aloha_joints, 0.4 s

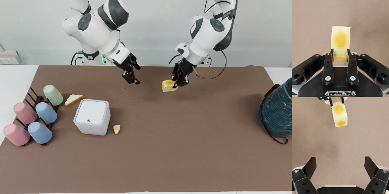R joints 20 -7 5 -122 39 124 -78, 466 -56 248, -2 56 -83, 100 -6 -6, 88. L joints -30 -11 0 -131 -23 132 68, 463 123 188, 8 -35 -93, -99 -17 -2, 31. Camera 1057 -55 879, -59 4 -80, 2 100 3
[-0.516, -0.192, -0.005, -2.293, -0.400, 2.307, 1.184, 0.36, 0.345, -0.125, 0.093, -2.123, 0.674, 2.169, -1.366, 1.00]

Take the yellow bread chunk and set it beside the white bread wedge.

[-0.544, -0.126, -0.039, -2.199, -0.378, 2.257, 1.152, 0.00, 0.377, -0.074, 0.097, -2.087, 0.739, 2.187, -1.491, 1.00]
